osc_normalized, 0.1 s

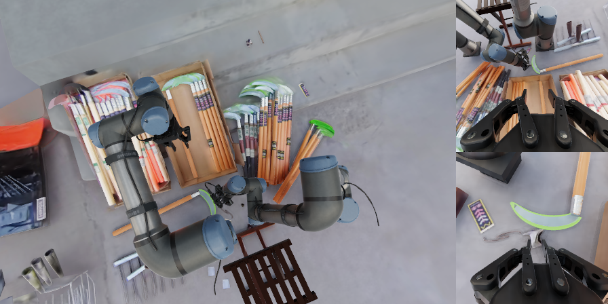R 190 194 43, -16 34 -93, 90 43 0, 27. L 438 291 433, -46 -7 -88, 1 100 -9, 51. Camera 193 140 1295, 20 -4 -98, -24 -97 -1

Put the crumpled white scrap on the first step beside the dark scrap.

[0.018, -0.011, 0.101, 0.000, 0.000, 0.000, 0.99, 0.000, 0.000, 0.000, 0.000, 0.000, 0.000, -0.14]
